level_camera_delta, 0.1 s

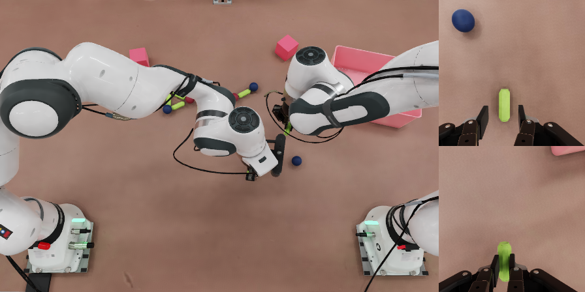R 236 950 438, 7 99 -8, 90 -9 -42, 17. L 116 971 295, 19 98 -4, -19 0 -98, 42. Camera 1032, 0 93 36, 100 0 0

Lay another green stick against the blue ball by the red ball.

R475500533501485503483 L500500500500500500499
